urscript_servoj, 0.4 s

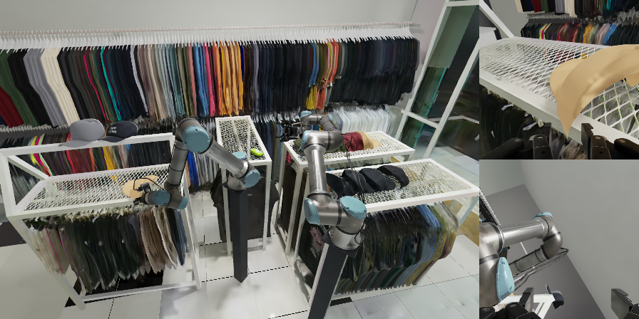R joints 124 -26 29 26 -37 -88, 295 262 309, -88 37 30, 42 31 85, 88. L joints 245 -48 116 -196 -141 232, -523 673 37, -2 87 -50, 99 -3 -10, 38. Camera -915 -466 945, 64 56 -53, 65 -76 -2
servoj([2.1592, -0.4455, 0.5079, 0.4521, -0.6532, -1.5284]) # right
rq_move(0) # right
servoj([4.2833, -0.8337, 2.0302, -3.4265, -2.4580, 4.0527]) # left
rq_move(143) # left

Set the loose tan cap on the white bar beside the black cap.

servoj([4.2435, -0.7926, 2.0061, -3.4813, -2.4309, 4.0076]) # left
rq_move(144) # left
